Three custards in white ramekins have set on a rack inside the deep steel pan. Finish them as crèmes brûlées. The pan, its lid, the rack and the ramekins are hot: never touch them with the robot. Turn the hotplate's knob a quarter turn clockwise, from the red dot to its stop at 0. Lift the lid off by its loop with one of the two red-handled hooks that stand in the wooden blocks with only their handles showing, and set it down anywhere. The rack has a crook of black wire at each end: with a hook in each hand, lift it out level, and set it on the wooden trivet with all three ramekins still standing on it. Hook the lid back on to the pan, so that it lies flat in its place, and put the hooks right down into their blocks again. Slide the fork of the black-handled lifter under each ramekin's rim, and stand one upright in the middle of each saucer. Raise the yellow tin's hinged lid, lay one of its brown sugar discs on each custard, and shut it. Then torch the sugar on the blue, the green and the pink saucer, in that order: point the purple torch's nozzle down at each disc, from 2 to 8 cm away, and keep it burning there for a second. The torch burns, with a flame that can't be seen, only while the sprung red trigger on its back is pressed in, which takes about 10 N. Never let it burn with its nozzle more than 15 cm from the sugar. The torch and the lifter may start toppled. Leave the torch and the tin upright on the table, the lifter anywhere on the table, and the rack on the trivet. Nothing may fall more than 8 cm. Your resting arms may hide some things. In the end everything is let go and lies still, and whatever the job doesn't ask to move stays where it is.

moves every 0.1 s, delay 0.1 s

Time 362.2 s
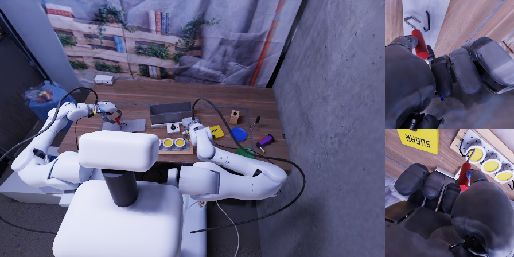C554 R492727414492599508487507401017e576684327 L382750454493600507539497592015e339687345

L502497521
L500490518
L500486513
L500483508
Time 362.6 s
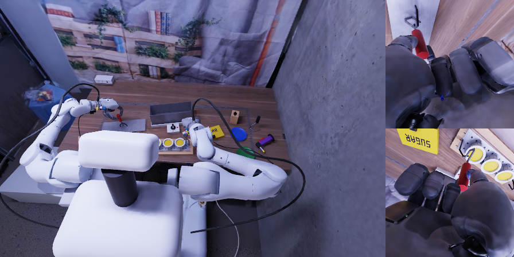C554 R492727414492599508487507401017e576684327 L383749460493600507538497592015e342689352

L500483505
L500480502
L500476502
L499477503
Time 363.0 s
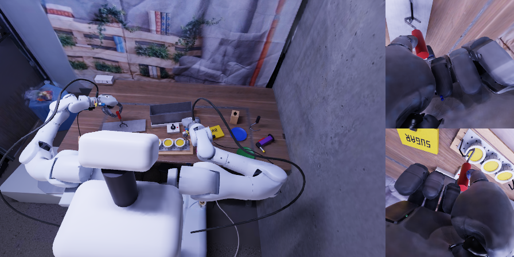C554 R492727414492599508487507401017e576684327 L383743461493600506539498592015e342687353

L499480504
L500487503
L500492503
L500495502
